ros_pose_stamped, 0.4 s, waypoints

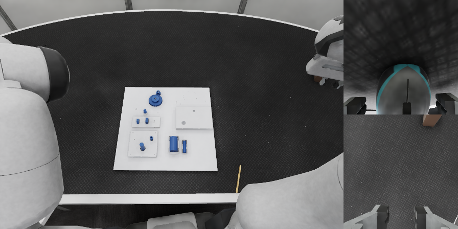R 381 -589 223, 0 0 -100, -41 -91 0, 28. L 257 522 19, -71 -15 -69, 21 -98 0, 76. Camera -11 13 809, 51 -8 -86, -14 -99 0
right_pose: {position: {x: 0.3809, y: -0.5891, z: 0.2231}, orientation: {x: -0.978, y: 0.209, z: 0.001, w: 0.000}}
right_gripper: {position: 0.0279}
left_pose: {position: {x: 0.2574, y: 0.5225, z: 0.0191}, orientation: {x: 0.913, y: 0.099, z: -0.394, w: 0.042}}
left_gripper: {position: 0.0756}

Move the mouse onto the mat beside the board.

right_gripper: {position: 0.0287}
left_pose: {position: {x: 0.2567, y: 0.5204, z: 0.0203}, orientation: {x: 0.912, y: 0.100, z: -0.396, w: 0.044}}
left_gripper: {position: 0.0753}
